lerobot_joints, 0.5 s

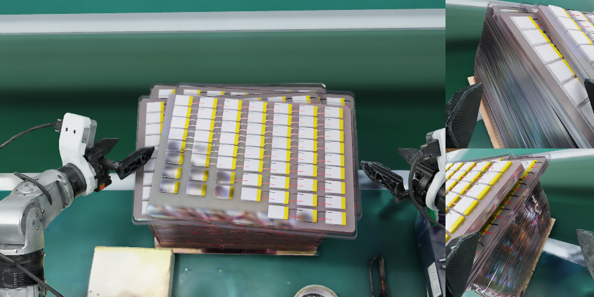R joints -45 -60 -8 18 57 63 38, 388 -222 239, 72 58 -37, 45 -81 -38, 82. L joints -58 60 -5 19 -64 64 -27, 412 182 236, 71 -60 -37, -46 -80 39, 82. Camera 0 1 925, 51 4 -86, 2 -100 -3
{"right_j1.pos": -45.4, "right_j2.pos": -59.9, "right_j3.pos": -7.8, "right_j4.pos": 17.6, "right_j5.pos": 57.0, "right_j6.pos": 63.3, "right_j7.pos": 38.1, "right_grip.pos": 100, "left_j1.pos": -58.0, "left_j2.pos": 59.8, "left_j3.pos": -4.7, "left_j4.pos": 19.4, "left_j5.pos": -64.5, "left_j6.pos": 64.5, "left_j7.pos": -26.9, "left_grip.pos": 100}

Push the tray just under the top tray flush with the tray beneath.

{"right_j1.pos": -44.2, "right_j2.pos": -58.7, "right_j3.pos": -7.5, "right_j4.pos": 17.3, "right_j5.pos": 56.7, "right_j6.pos": 62.1, "right_j7.pos": 37.9, "right_grip.pos": 100, "left_j1.pos": -56.5, "left_j2.pos": 59.2, "left_j3.pos": -4.9, "left_j4.pos": 19.0, "left_j5.pos": -64.1, "left_j6.pos": 63.1, "left_j7.pos": -27.0, "left_grip.pos": 100}
